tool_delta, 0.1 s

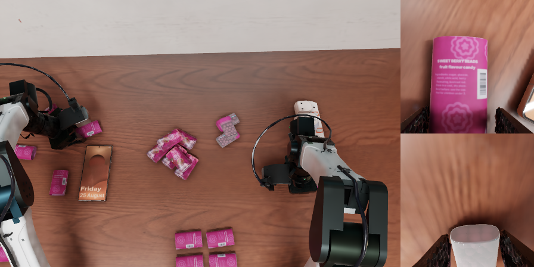R 278 902 264, 21 98 -1, -5 3 100, 41. L -353 903 414, 46 87 18, 42 -3 -91, 48. Camera 920, 0 91 42, 100 0 0

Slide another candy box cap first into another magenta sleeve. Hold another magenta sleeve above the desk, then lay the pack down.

R498506491498499501489 L505496490502500501488
